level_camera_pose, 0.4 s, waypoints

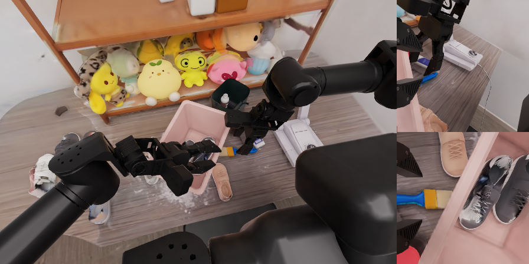R 160 683 306, -21 98 -1, -3 1 100, 68. L 46 531 195, 76 58 29, -32 72 -62, 44. Camera 781, 0 88 47, 100 0 0
R540671326479598499497501600068 L511633299576558529468572438044

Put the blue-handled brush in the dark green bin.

R536691327479598499497501600069 L511633299576558529468572439045
